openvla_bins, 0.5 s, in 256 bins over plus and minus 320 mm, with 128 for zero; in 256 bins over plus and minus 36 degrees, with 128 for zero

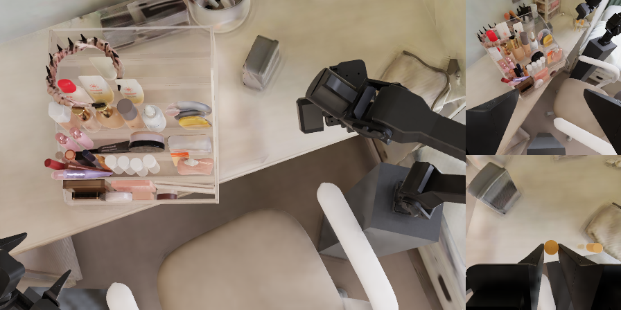R 203 -99 1085, -6 -24 97, 99 -17 2, 17. L -288 155 876, 47 -45 76, 79 59 -14, 86. Camera 1179, 0 -23 -97

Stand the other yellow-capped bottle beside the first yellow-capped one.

146 133 140 131 135 159 37 128 128 128 128 128 128 255
